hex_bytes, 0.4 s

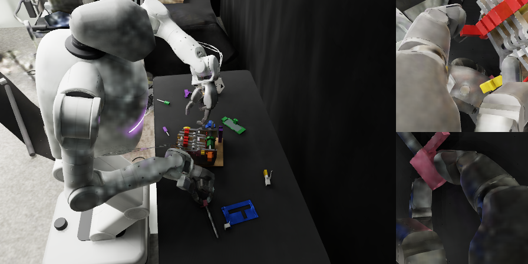R 29 1038 598, 20 73 -65, -95 -1 -30, 12, tips -41 -84 194, -41 -104 194, -24 -78 97, -5 -82 91, 16 -87 80. L -19 867 907, -63 72 -28, 77 55 -33, 48, tips -50 67 199, -48 124 199, -25 77 99, -5 79 94, 14 83 85. Camera 1058, 0 73 69, 100 0 0

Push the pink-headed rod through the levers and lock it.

92E8096B5800800800FFF80080080080080080080080080080080080080080080080080080080080080079D800800800800800800800800800800800800800800800
